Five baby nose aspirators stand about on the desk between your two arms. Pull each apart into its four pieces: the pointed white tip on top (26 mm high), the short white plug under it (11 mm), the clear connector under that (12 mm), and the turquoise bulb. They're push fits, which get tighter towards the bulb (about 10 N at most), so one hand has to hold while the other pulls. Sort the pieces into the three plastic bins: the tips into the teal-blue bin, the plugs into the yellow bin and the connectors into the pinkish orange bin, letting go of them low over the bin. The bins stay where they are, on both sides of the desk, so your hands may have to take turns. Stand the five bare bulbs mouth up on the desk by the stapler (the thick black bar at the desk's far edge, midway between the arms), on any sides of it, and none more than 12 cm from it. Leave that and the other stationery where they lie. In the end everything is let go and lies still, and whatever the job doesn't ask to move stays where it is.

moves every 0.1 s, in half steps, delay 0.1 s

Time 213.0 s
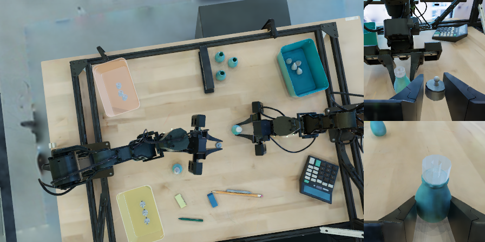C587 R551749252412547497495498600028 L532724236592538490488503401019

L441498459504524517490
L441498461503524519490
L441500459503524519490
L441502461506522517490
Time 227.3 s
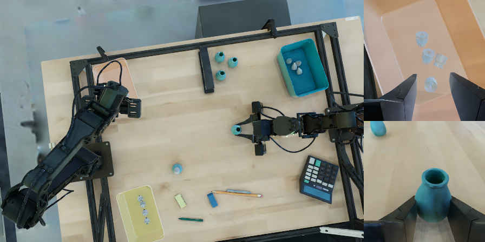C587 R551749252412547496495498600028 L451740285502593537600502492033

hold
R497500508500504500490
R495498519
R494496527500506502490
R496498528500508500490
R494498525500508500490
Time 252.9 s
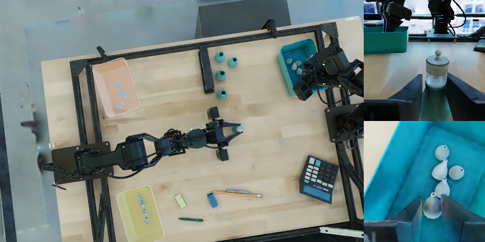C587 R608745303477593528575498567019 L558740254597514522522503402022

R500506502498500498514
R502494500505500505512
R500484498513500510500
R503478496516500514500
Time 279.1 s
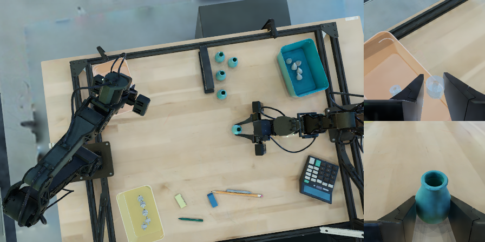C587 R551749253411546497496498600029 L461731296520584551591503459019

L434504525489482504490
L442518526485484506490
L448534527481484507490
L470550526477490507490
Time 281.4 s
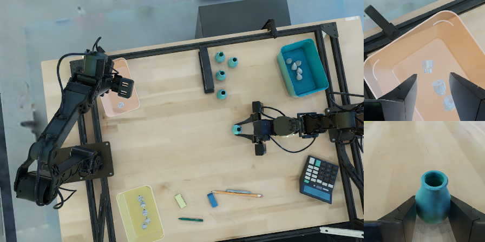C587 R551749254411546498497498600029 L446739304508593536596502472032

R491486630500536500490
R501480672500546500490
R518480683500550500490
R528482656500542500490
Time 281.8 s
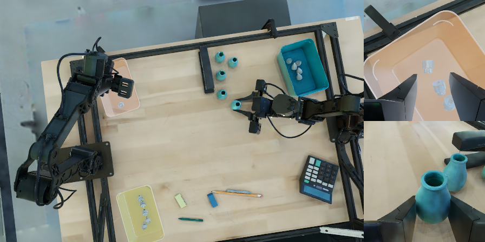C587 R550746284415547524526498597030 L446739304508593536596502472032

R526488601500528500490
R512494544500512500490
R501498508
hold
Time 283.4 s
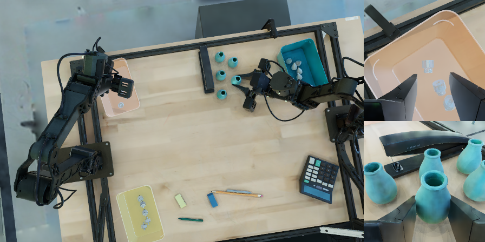C587 R549749299418547534537498593030 L446739304508593536596502472032

R490516502
R494510501500500500514
R500506500500500500514
R500504500500500500511
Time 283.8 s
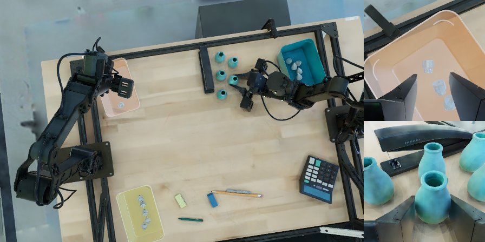C587 R548751299418547534537498593041 L446739304508593536596502472032

hold
R500490498
R502482498
R504476501
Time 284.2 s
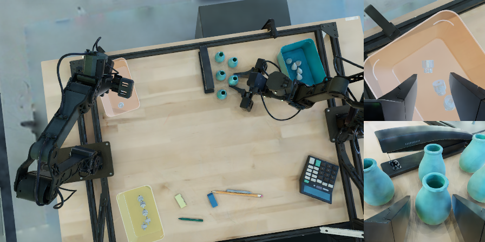C587 R548750299418547534537498593043 L446739304508593536596502472032

R504474499
R504474499
R504476499
R502474498
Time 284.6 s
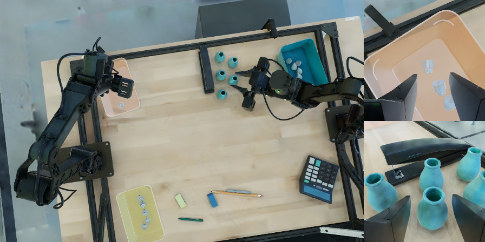C587 R548744299418547534537498593043 L446739304508593536596502472032

R502472498
R502472500
R502472500
R502472500
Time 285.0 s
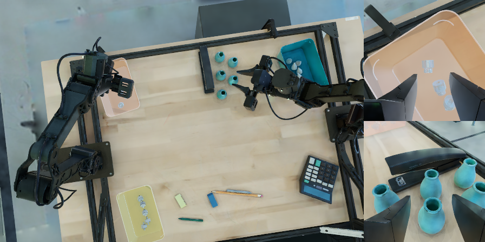C587 R548739299418547534537498593043 L446739304508593536596502472032

R502470498
R502482498
hold
hold
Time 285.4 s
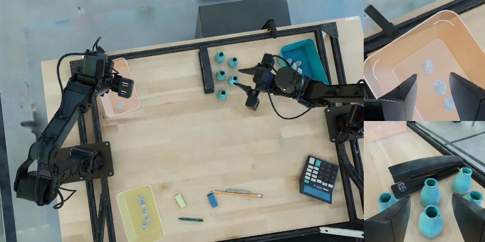C587 R549735299418547534537498593043 L446739304508593536596502472032

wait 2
R504494499 L500492498
R508484497 L499486496
R511480496 L499480494
R513480496 L499478492
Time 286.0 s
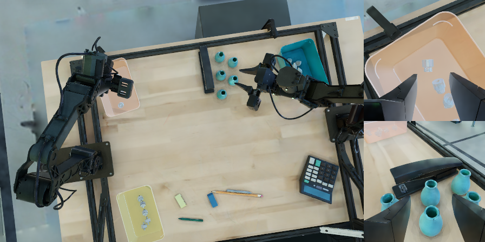C587 R550733298418547534537498593043 L446737303508593536596502472032

R513480496 L499476492500500500505
R513480494 L497476492500500500505
R513480496 L499478492500500500505
R513478496 L499476494
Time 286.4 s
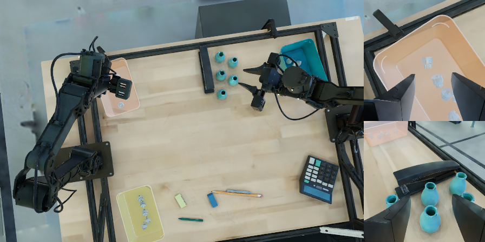C587 R552728297418547534537498593043 L446732301508593536596502472038

R513480496 L499476494
R511478494 L497478492
R513478496 L497478493
R513480496 L499476494
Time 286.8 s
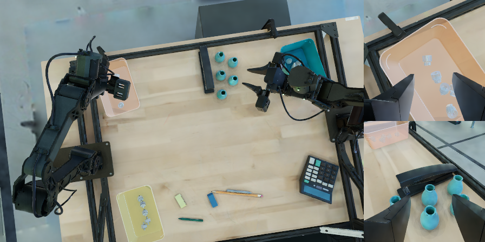C587 R555724296418547534537498593043 L446728300508593536596502472039

R507486497 L501486496
R502494498 L501496496
hold
hold
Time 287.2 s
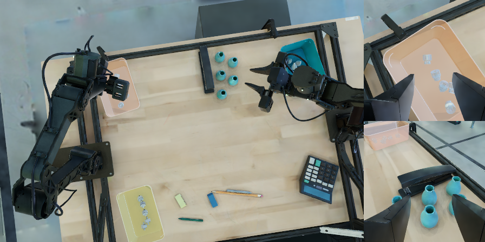C587 R556722296418547534537498593043 L445726300508593537596502472039

hold
hold
hold
hold
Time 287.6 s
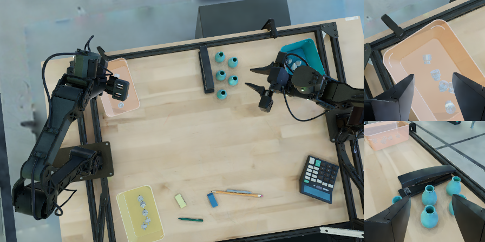C587 R556722296418547534537498593043 L446726300508593536596502472039

hold
hold
hold
hold
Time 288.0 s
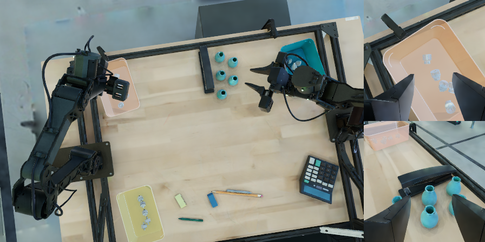C587 R556722296418547534537498593043 L446726300508593536596502472039

hold
hold
hold
hold
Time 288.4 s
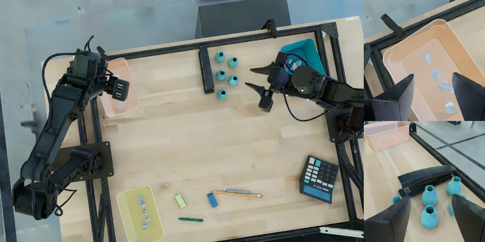C587 R556722296418547534537498593043 L446726300508593536596502472039

done
